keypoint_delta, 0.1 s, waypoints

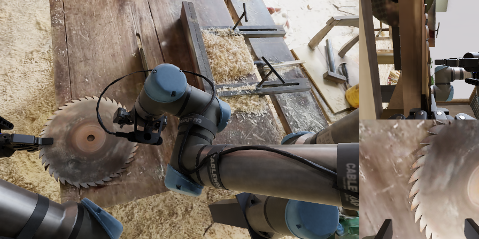R -46 655 237, -25 97 2, -97 -25 3, 87. L -319 718 198, 99 -1 14, -1 -100 0, 4. Camera 724, 13 91 38, 99 -14 0

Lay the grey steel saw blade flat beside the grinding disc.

R504494504505502499496500500 L499500500500505500500496500
